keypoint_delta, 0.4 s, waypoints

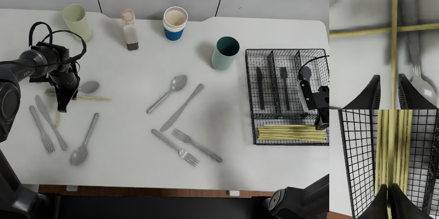R 464 780 231, -1 96 -27, 1 27 96, 3. L -264 807 334, -6 100 -1, 7 2 100, 18. Camera 845, 2 94 33, 100 -2 0

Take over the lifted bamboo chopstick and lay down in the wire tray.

R499541487500501505500498496 L501524500501500502501501511
